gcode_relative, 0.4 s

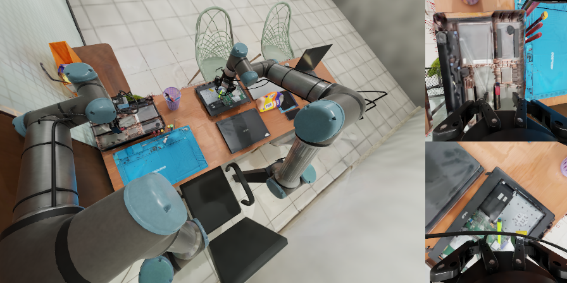R 673 -271 67, 0 0 -100, 74 67 -1, 59. L 636 377 94, -17 9 -98, -98 3 18, 65. Camera 252 203 822, 16 -32 -94, -44 -87 22

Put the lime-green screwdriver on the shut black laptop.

T1 G91 G1 X-2.1 Y0.7 Z-6.3 A0.0 B-0.1 C0.4 S40.4
T2 G91 G1 X-0.7 Y0.8 Z-7.0 A0.4 B-0.3 C1.3 S40.1
